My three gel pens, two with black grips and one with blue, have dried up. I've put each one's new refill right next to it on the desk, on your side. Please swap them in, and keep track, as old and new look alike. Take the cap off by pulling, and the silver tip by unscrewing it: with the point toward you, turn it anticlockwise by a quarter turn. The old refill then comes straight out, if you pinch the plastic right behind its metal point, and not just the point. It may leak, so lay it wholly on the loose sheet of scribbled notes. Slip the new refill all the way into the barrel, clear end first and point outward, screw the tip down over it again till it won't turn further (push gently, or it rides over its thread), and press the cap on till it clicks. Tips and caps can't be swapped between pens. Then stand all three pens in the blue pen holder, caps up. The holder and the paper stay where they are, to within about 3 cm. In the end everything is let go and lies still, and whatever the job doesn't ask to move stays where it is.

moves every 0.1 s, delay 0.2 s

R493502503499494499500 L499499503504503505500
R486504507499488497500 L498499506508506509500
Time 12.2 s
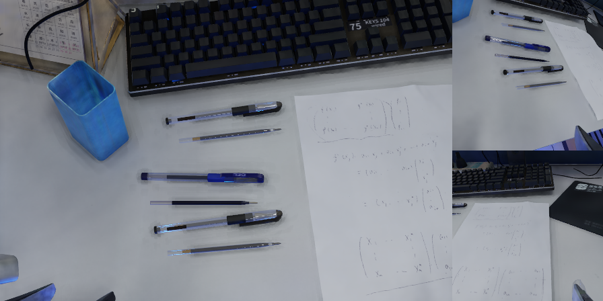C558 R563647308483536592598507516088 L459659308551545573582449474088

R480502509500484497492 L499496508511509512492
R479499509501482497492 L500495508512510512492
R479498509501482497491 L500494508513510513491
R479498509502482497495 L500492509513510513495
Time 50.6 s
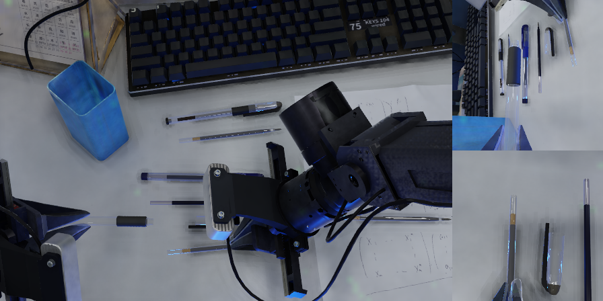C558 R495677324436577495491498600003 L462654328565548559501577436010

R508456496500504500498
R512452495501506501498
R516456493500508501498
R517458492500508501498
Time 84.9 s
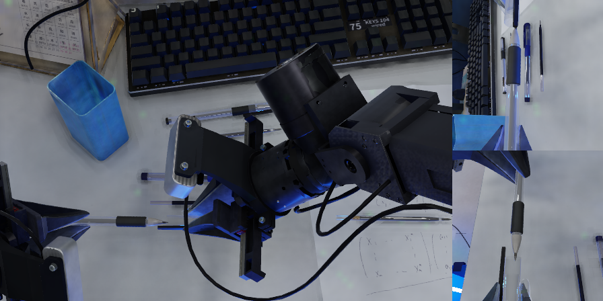C558 R485654321426567495502509600014 L462654328564547561501579438010

R499504500
R500503500
R500502500
R500502500
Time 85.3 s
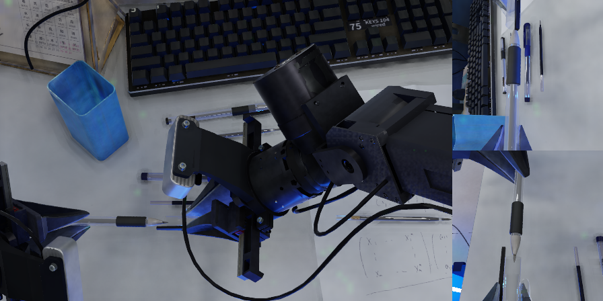C558 R485654321426567495502509600014 L462654328564547561501579438010

hold
hold
hold
hold
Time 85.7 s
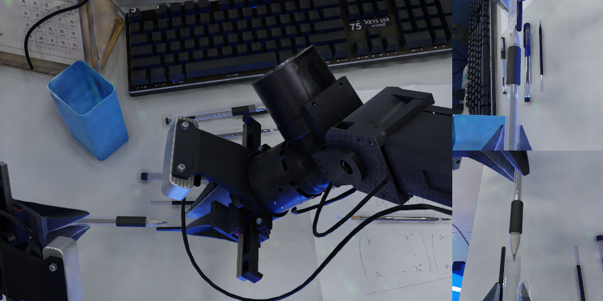C558 R485655321427568495502509600014 L462654328564547561501579438010

hold
R499500501
R498500501
R498500501
R498500500
R498499500
R497499500
R496499500
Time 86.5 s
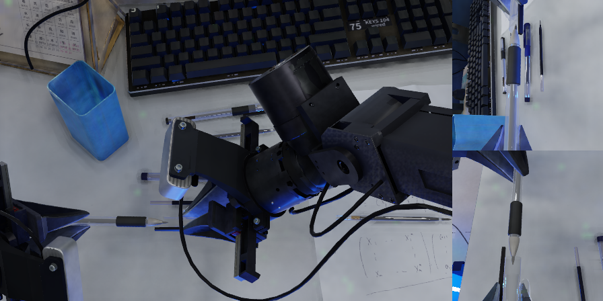C558 R484655321427568495502509600014 L462654328564547561501579438010

R494500501
R493499501
R495499501
R498499501
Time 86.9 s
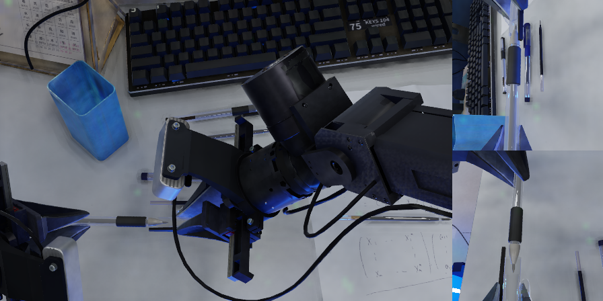C558 R482655321427568495502509600014 L462654328564547561501579438010

hold
hold
R496500501
R492500501
R489498499 L502500499
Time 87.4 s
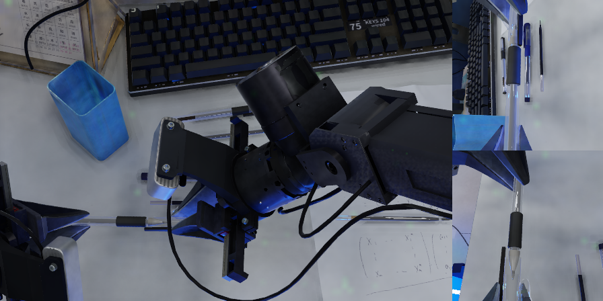C558 R481655321427568495502509600014 L462654328564547561501579438010

R487496499501500502490 L504499498499502499492
R485491499499498505490 L507498495499504498492
R481485498497496508490 L513496491499507495492
R480481497496495509490 L518494487499510494491
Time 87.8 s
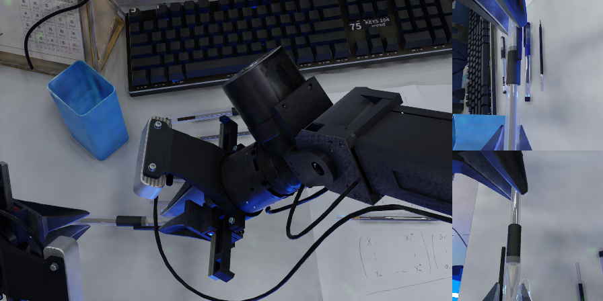C558 R478655321427568495502509600014 L462654328563548561500579438010

R477475495494493512490 L524492482499514491491
R479476494490493512490 L525492482499515491491
R481477493487494512490 L526491481499515491491
R487481492488495510490 L522492484500513492491
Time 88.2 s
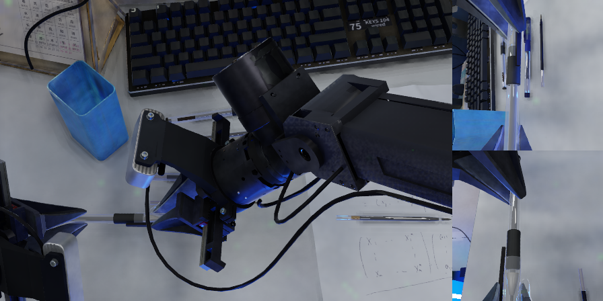C558 R477655322427567490502517599014 L460654329561549562501578437010

R491485493490496508490 L518494487500511493491
R494488493492497506490 L516495489500510495491
R495490494493498505490 L514496490500509495491
R496492495495498504490 L512496492501507496491
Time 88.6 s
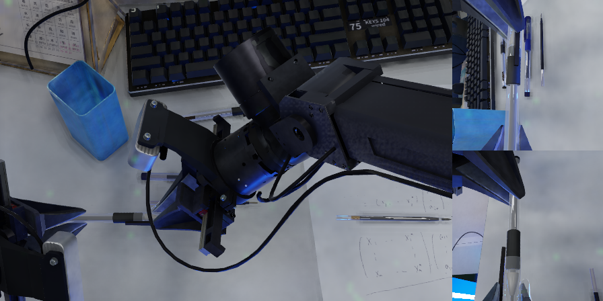C558 R477655322426565482502530595014 L460654329561549562501578437010

R498494495496498503490 L509497494501506497491
R500495496497499502490 L507498495501504498491
R502497496497499501490 L505499497501503499491
R504499496497500500490 L502500499501502499491
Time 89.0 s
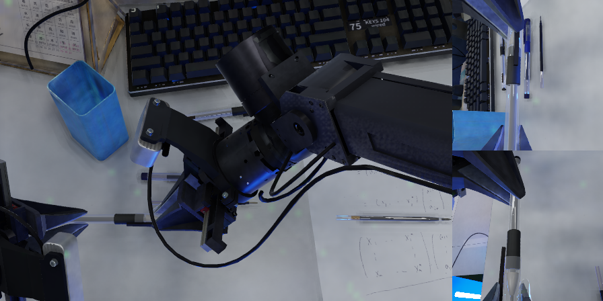C558 R477655322426564479502534594014 L461654329562549561501578437010

R503499497 L502500499
R503499497 L502499499
R503498498 L502498499
R502498498 L501498499
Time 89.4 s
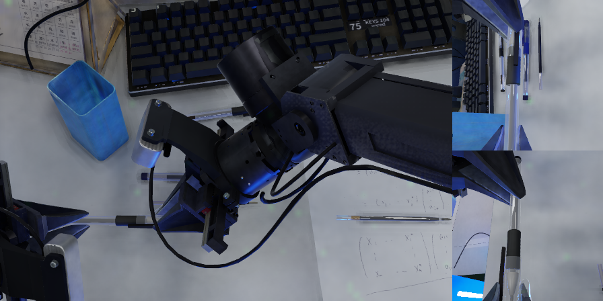C558 R477655322426564478503535594014 L461654328563549561501577437010

R502498497 L501498499
R502498497 L502498499
R502499498 L502499500
R501499498
R501499498
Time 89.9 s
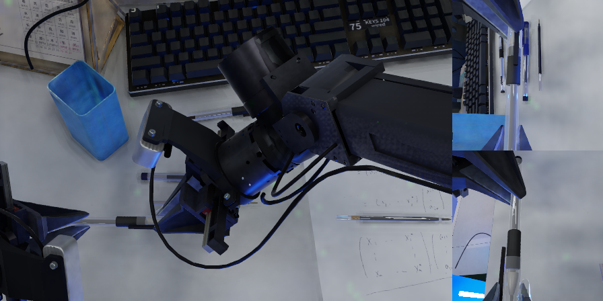C558 R478655321426563478503536593014 L461654328563548561501578437010

hold
hold
hold
hold
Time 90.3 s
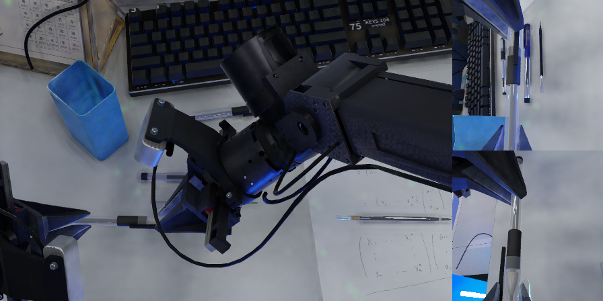C558 R478655321426563478502536593014 L462654328564547560501578438010

L499500500500499501517
L499500500500499501517
L489494492500499501514
R498499502 L478489483
R498499502 L474486475
R499499502 L485493481496501500500
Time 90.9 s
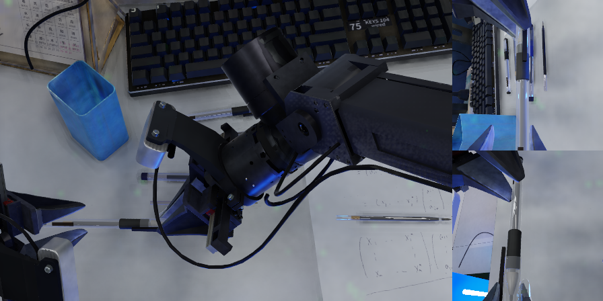C558 R478655321426563477503537593014 L460651327563546562500580440025

R511490501 L496500489496501500500
R523482501 L500503495497501500500
R522482499 L500502498
R517488502504497500490 L500502498
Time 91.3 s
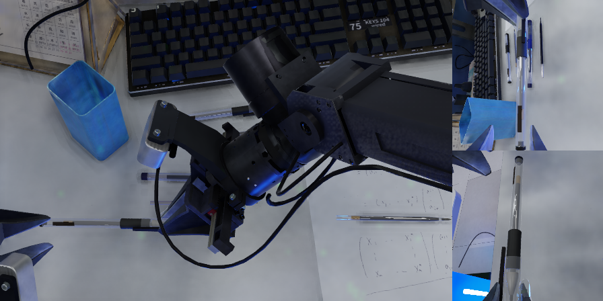C558 R480653320426563477502537593014 L454648322563547561500579439026

R513493502507496499490
R505494504513493499490
R500495510519492499490
R496499512521491498490
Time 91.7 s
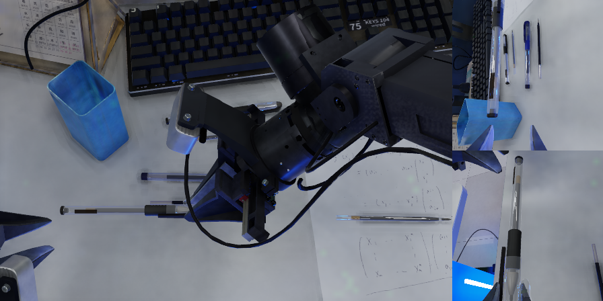C558 R486648322426564478500532595014 L454649322563548561500578438026

R494501510520491498490
R493502510519491498490
R493505511518491498490
R493503512519491498490
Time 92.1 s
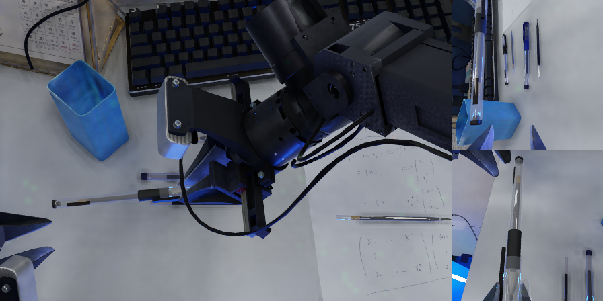C558 R484646325428568487489508599014 L454649321564548560500578438026

R493502512519491497490
R493501512519491497490
R493502511518491497490
R493503511518491497490
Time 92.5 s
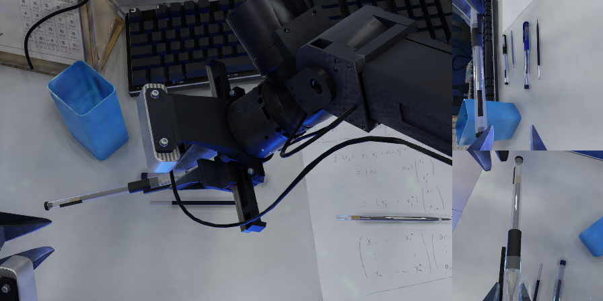C558 R482646329430572494478486596014 L454649321564548560500578438026

R493502512519491497490
R492500512519492496490
R492499513519492496490
R492499512519491496490
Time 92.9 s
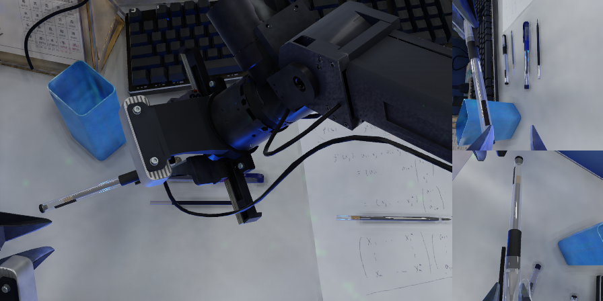C558 R479645333433574504465464586014 L454649321564548560500578438026

R493499513519491496490
R493499513519491496490
R492498512518492496490
R492497512518492495490
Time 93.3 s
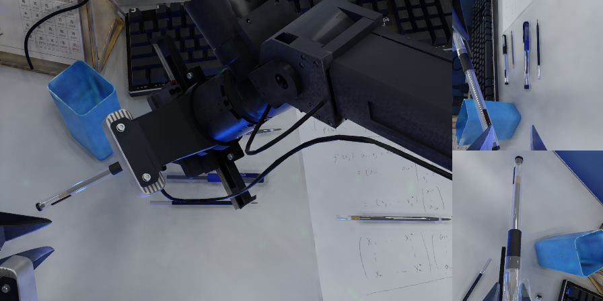C558 R476644336434575511455449573014 L454649321564548560500578438026

R492497512519492495490
R493497512519492494490
R493497512519492494490
R493495512518492494490
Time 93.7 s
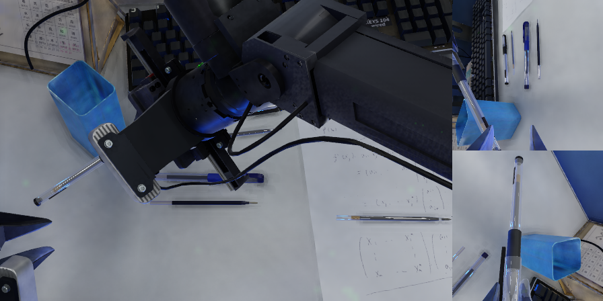C558 R473642340436574520445437555014 L454649321564548560500578438026

R492495512518492494490
R493495512519492493490
R493495512519492493490
R493493512519492493490
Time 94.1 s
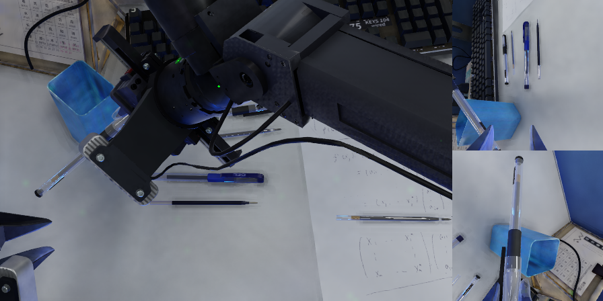C558 R470640343438573529435432534014 L454649321564548560500578438026

R493491512519492493490
R493489511518493492490
R493488511518493492490
R494487510518493491490
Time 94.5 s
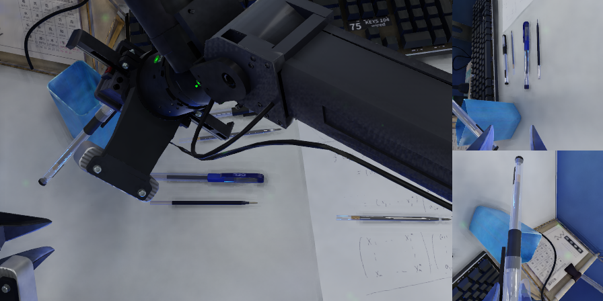C558 R468636346440570538428432511014 L454649321564548560500578438026

R495487510518493490490
R495486510518494490490
R495487509518494490490
R496488508517494489490
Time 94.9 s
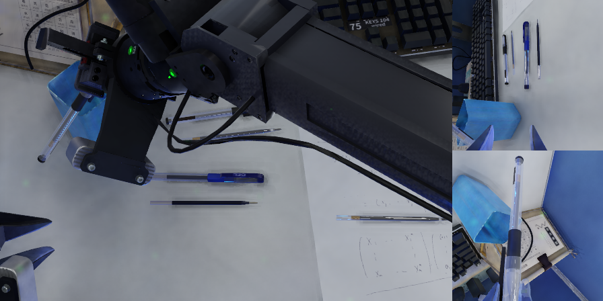C558 R465630350441566546422438489014 L454649321564548560500578438026

R496488509517494489490
R496488509517495489490
R497490508517495489490
R498495505512497492490
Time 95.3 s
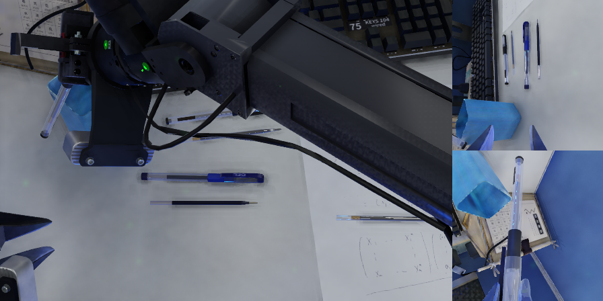C558 R462624352443562554418451470014 L454649321564548560500578438026

R498496506512497492490
R497495508513498492490
R497495507512498493490
R497495506513498492490
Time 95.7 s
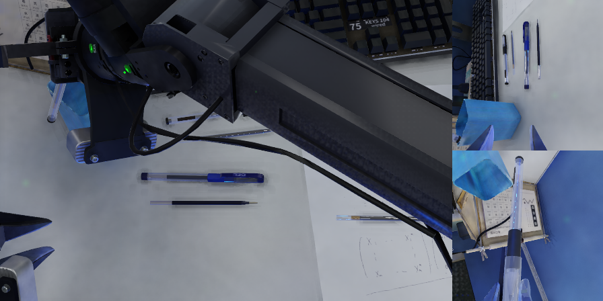C558 R461621354445559559416464459014 L454649321564548560500578438026

R496496507515497490490
R495496508517496489490
R495497508518496488490
R498498507513499492490
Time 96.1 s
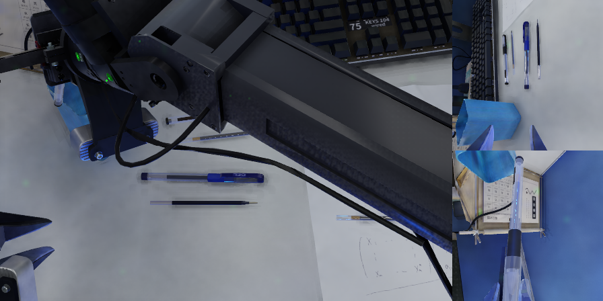C558 R459620355448555565416479450014 L454649321564548560500578438026

R500501505507501496490
R502502504503502498490
R502501504
R502500504
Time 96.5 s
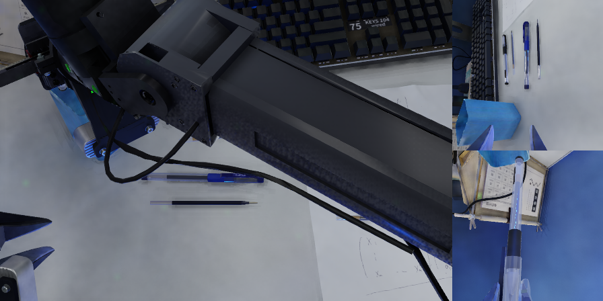C558 R458619356449551569417492444014 L454649321564548560500578438026

R502500504
R501501503
hold
hold
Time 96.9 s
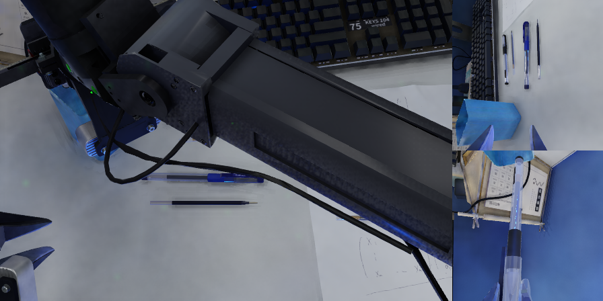C558 R459619357450551570416493445014 L454649321564548560500578438026

hold
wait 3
R498515501501500501490
R497529502502500503490
R498523501
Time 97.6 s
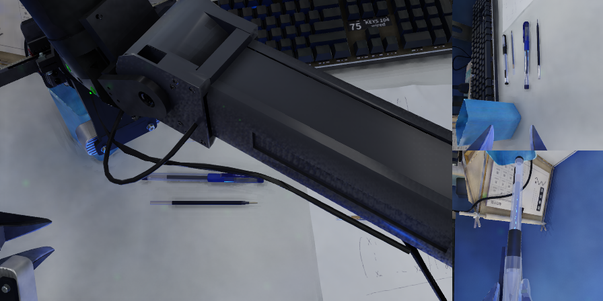C558 R458620357451550571416494446014 L454649321564548560500578438026

R497514503501500503490
R496515505501500503490
R498520503
R496529504498500498490
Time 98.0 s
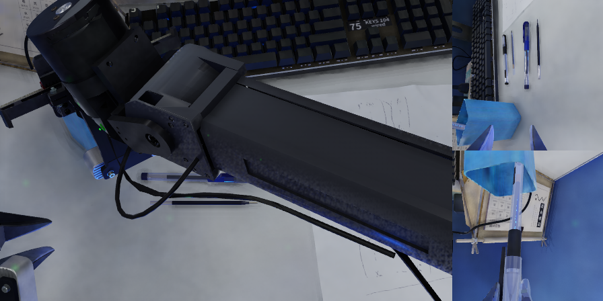C558 R457631357450549571416494446014 L454649321564548560500578438026

R494531506497499497490
R495528506497499497490
R497521504497499498490
R499509503
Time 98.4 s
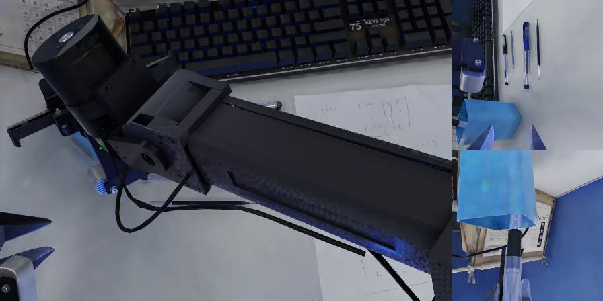C558 R456643359452552570416495446014 L454649321564548560500578438026

R499504501
R500501501499500500515
R500500501500500501515
R501499501500500501512
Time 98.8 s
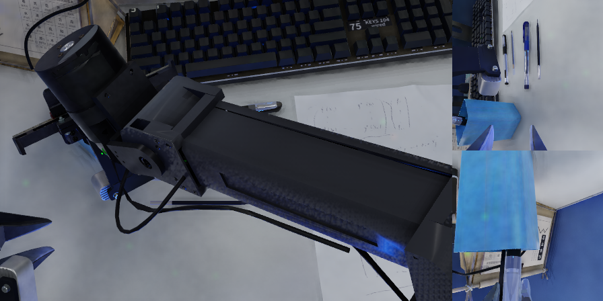C558 R455647359452554569416495446015 L454649321564548560500578438026

R501500500
hold
R501498500
R501498500
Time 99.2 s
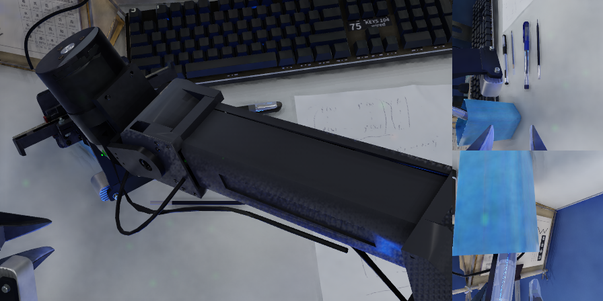C558 R455647360452554569416495446028 L454649321564548560500578438026

R507487492 L500500501
R512475484
R510473485
R508483489497501502500 L500500501
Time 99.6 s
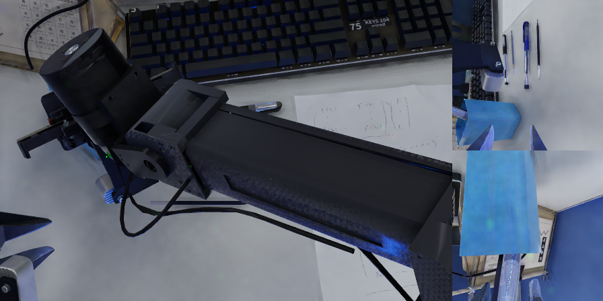C558 R458644357452555569416495445028 L454649321564548560500578438026

R511496492494503502500 L501500501
R515505495488506506500
R515507499485507510500
R514511501484508511500
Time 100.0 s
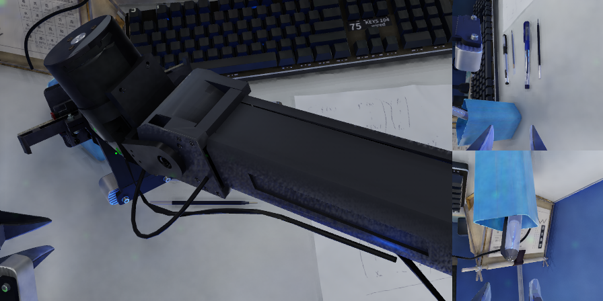C558 R460640354451556567416490447028 L454648322564548561500578438026

R512512502485508510500
R511512502486508510500
R510510500485507510500 L501501500
R510510500485507510500
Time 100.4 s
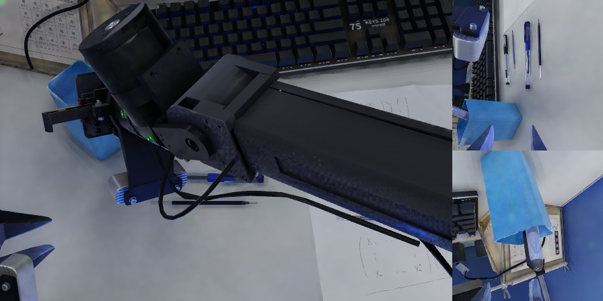C558 R466643355451561562413471460028 L454648322564548561500578438026

R511509500485508510500 L500501500
R511510499485508510500
R511510499485508509500 L500501500
R511509499485508509500 L501501500499499500500
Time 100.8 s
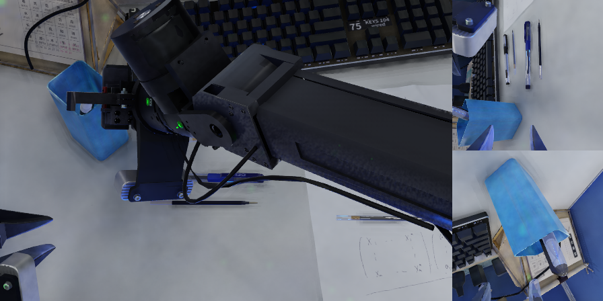C558 R470647356449565556414455475028 L455648322563548561500578438026

R511509498485509509500 L501501501
R510509497484509509500
R510508497484509509500
R511508497484509509500
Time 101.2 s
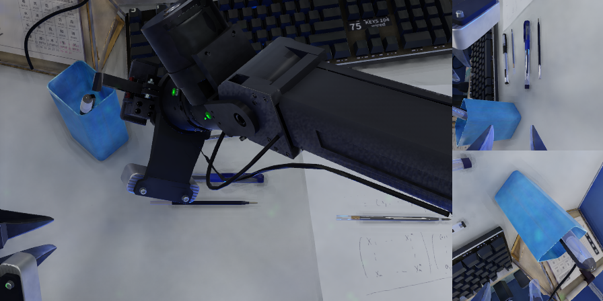C558 R474651356448568551418443493028 L455649322563548561501578437026

R511508497484509508500 L501501500
R511508496484508508500
R511508495484508508500
R510507495484509508500
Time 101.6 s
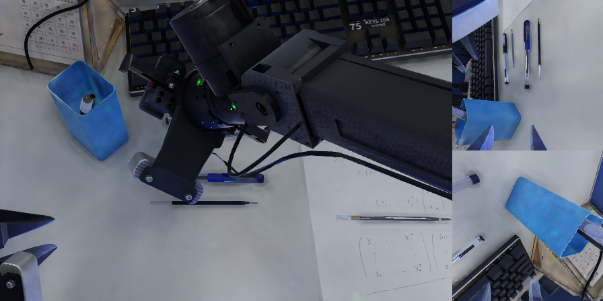C558 R478654355446571544425435513028 L455649322563548561501578437026

R510506495484509508500 L501500500
R510506494484509508500
R510506494484509507500 L501501501499500501500
R510505494484509507500
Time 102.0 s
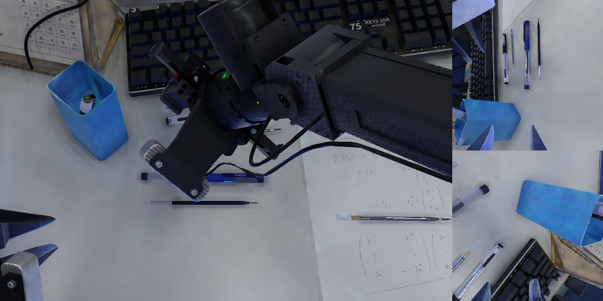C558 R482656355444573538434432533028 L455649322563549561501578437026

R510505493483509507500
R510505493483509507500
R510505493483509507500
R509504493483509507500
